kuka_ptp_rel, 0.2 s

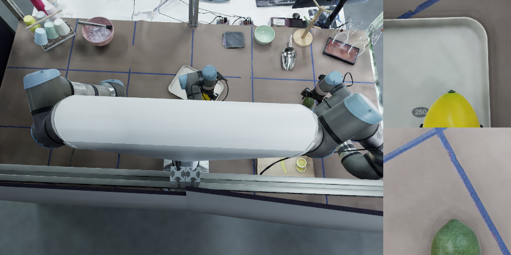R joints 66 -99 86 -55 129 61, 426 -737 50, 0 0 -100, -48 -88 0, 88. L joints -25 -156 -62 -97 -107 -42, 430 -106 56, 0 0 -100, -51 -86 0, 60. Camera -267 -22 1628, 30 0 -95, 3 -100 1

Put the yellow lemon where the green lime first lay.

R: PTP_REL {A1 0.83, A2 -0.34, A3 1.51, A4 -1.81, A5 0.30, A6 -1.00}
R: GRIP(87.6)
L: PTP_REL {A1 -0.26, A2 -0.01, A3 -1.65, A4 1.71, A5 -0.18, A6 0.20}
L: GRIP(44.6)
